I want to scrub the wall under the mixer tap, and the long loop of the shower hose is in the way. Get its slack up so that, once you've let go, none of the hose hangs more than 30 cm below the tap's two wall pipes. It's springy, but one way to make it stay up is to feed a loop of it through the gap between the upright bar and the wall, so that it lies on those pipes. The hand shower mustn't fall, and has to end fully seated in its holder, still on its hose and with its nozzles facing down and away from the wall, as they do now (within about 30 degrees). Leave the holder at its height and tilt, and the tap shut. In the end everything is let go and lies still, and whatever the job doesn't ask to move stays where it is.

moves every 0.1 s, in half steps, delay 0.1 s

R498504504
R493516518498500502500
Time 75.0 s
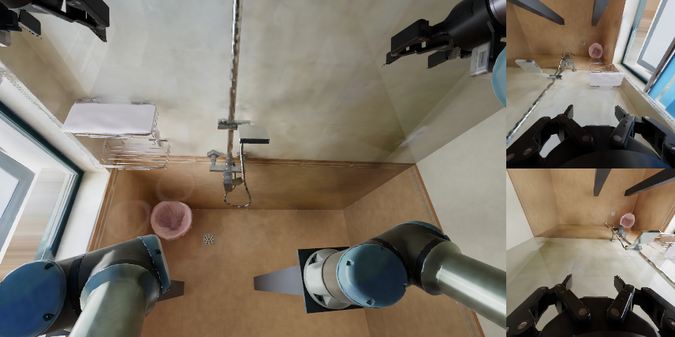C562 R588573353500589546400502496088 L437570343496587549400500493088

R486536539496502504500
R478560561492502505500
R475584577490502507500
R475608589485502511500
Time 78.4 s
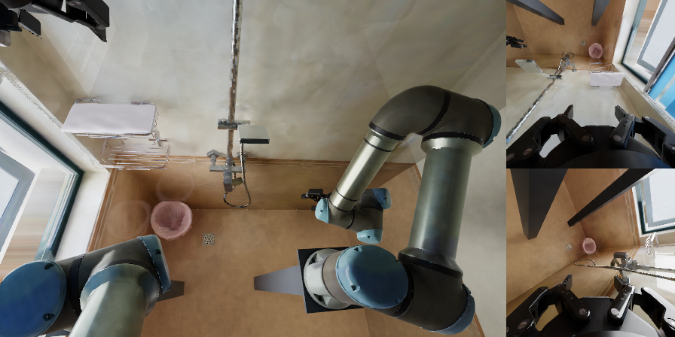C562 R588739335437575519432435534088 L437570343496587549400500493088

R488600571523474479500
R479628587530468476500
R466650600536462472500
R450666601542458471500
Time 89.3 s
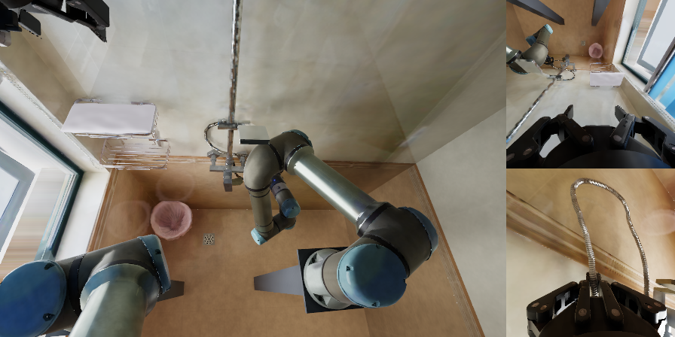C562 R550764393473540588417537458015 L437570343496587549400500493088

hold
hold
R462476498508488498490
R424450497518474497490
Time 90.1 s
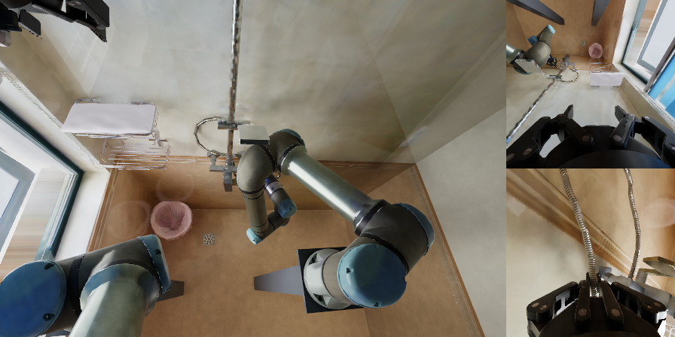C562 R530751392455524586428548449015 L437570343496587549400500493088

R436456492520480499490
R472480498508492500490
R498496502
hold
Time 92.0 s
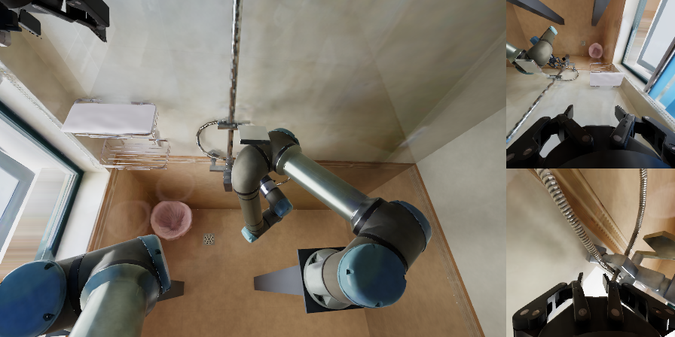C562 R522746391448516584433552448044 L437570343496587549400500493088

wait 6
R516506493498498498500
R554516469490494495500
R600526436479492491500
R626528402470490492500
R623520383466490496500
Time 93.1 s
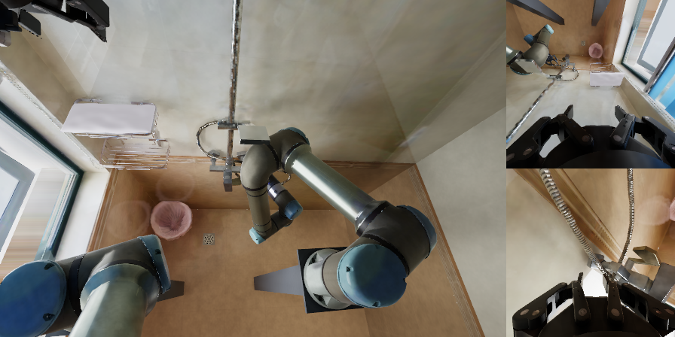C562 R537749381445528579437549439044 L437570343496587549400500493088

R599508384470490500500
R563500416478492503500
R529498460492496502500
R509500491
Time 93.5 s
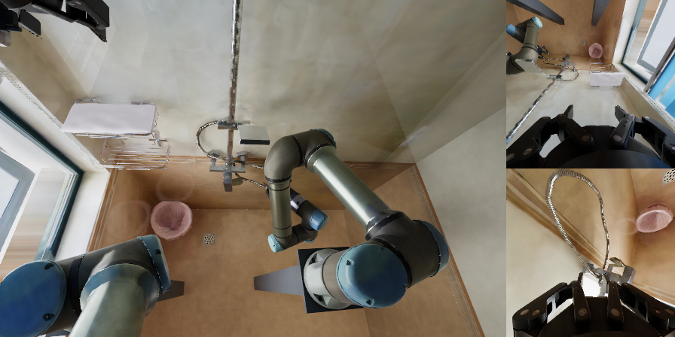C562 R550750365441538571440539430044 L437570343496587549400500493088

hold
hold
hold
hold
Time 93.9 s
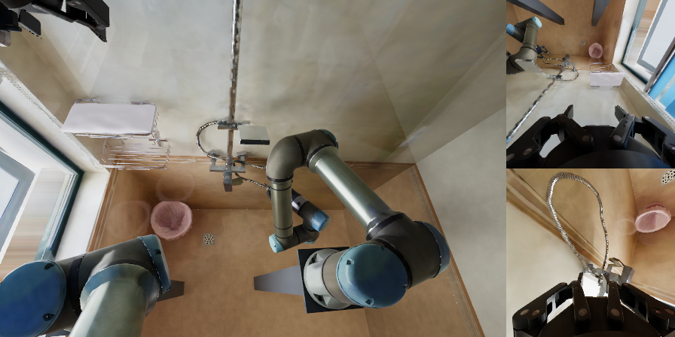C562 R551751365441538571440539430044 L437570343496587549400500493088

hold
hold
hold
hold
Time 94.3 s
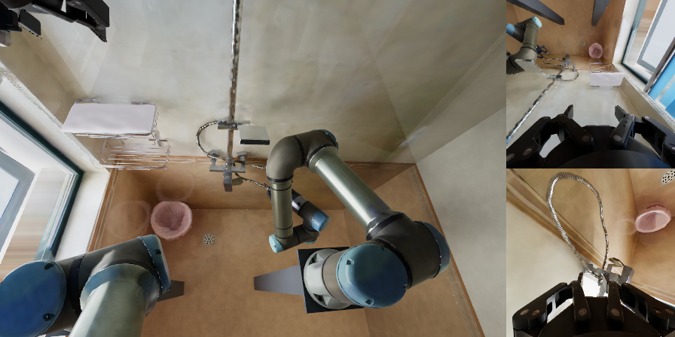C562 R551750365441538571440539430044 L437570343496587549400500493088

hold
hold
hold
hold
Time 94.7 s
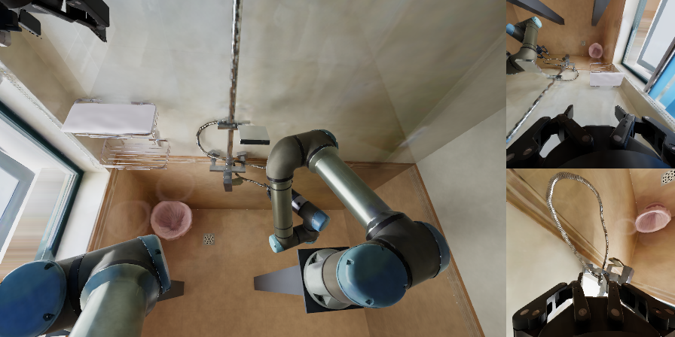C562 R551750365441538571440539430044 L437570343496587549400500493088

hold
hold
hold
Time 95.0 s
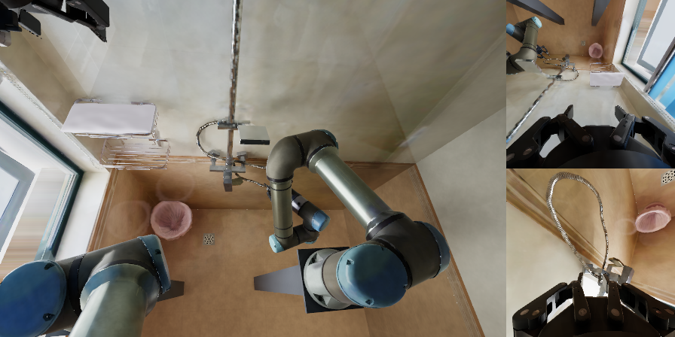C562 R551750365441538571440539430044 L437570343496587549400500493088

hold
hold
hold
hold
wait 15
done
